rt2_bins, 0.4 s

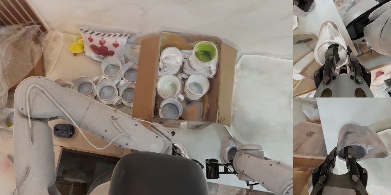R 220 -313 85, -2 -12 -99, 98 20 -4, 20. L 186 -60 172, -15 -29 -95, -89 46 0, 20. Camera 180 18 1228, 20 3 -98, 17 -99 0

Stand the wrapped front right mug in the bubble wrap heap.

0 128 128 128 128 128 128 255 128 128 98 127 128 122 255
